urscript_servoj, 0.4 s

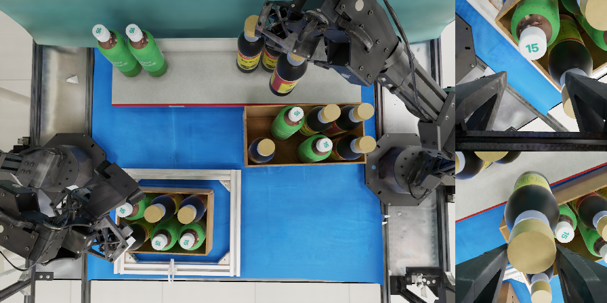R joints -26 19 -49 -11 119 80, 208 -113 375, 15 -7 -99, -36 -93 1, 35. L joints -24 -23 19 0 94 -72, -97 250 277, 0 0 -100, -66 -75 0, 48. Camera 3 2 870, 6 2 -100, 0 -100 -2
servoj([-0.4535, 0.3324, -0.8489, -0.1885, 2.0772, 1.3932]) # right
rq_move(106) # right
servoj([-0.4151, -0.4010, 0.3273, -0.0063, 1.6410, -1.2596]) # left
rq_move(54) # left

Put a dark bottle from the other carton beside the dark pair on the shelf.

servoj([-0.5820, 0.2157, -0.5887, -0.1763, 1.9703, 1.6349]) # right
rq_move(255) # right
servoj([-0.4250, -0.4131, 0.3344, -0.0042, 1.6398, -1.2643]) # left
rq_move(58) # left
